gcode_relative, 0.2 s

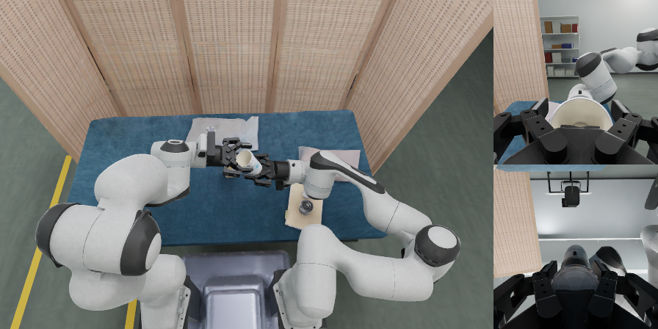R 383 -71 271, 0 99 17, -100 0 0, 51. L 384 -85 348, 0 -99 -15, -100 0 -4, 85. Camera -171 -34 1225, 51 -3 -86, -5 -100 1

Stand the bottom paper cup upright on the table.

T2 G91 G1 X-0.1 Y-0.1 Z0.0 A0.0 B0.0 C0.0 S69.0
